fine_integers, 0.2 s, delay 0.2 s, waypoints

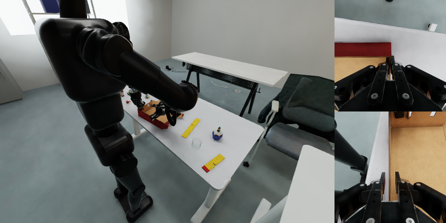R 271 -22 55, -12 56 -82, 99 15 -4, 21. L 267 135 52, 15 3 -99, -15 99 0, 6. Camera -128 -590 602, 55 60 -58, 74 -67 1
27124,-2207,5486,-17153,-19717,-4980,2086,26681,13467,5182,-2242,29772,203,615

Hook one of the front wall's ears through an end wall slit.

27743,-4327,8666,-16555,-20861,-5080,2712,26699,13562,5164,-2277,29781,180,0
